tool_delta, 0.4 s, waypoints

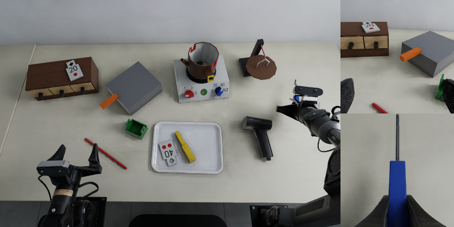R 448 786 376, 23 77 59, 97 -12 -22, 18. L -302 680 192, -1 27 96, 100 -3 2, 98. Camera 855, -3 91 41, 100 3 0

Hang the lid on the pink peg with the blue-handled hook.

R522484547506523513482
